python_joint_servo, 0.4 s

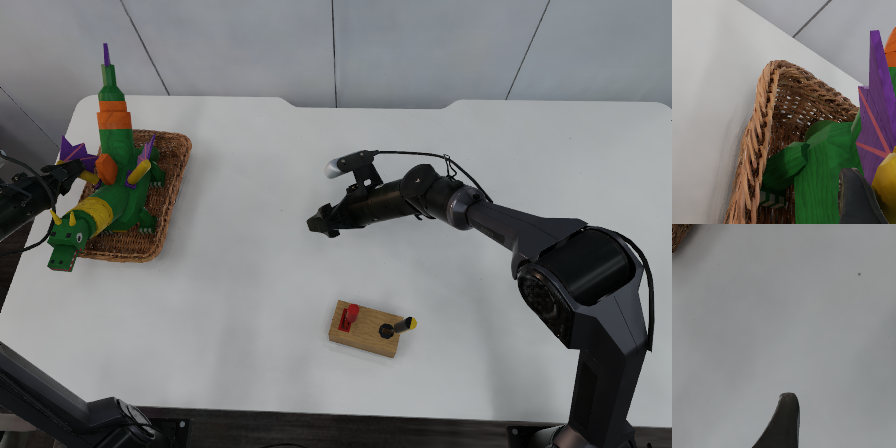R joints 30 119 -76 59 31 -51, 378 33 115, 18 67 -72, 60 -66 -46, 75. L joints 46 126 -74 -90 59 89, 458 506 150, 86 -33 -40, 1 -77 64, 31. Camera -3 -1 855, 44 3 -90, 1 -100 -3
right.servo_j([0.529, 2.081, -1.332, 1.036, 0.539, -0.887])
right.gripper.move(0.075)
left.servo_j([0.804, 2.191, -1.288, -1.577, 1.022, 1.545])
left.gripper.move(0.031)

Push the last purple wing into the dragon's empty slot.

left.servo_j([0.804, 2.182, -1.278, -1.591, 1.018, 1.557])
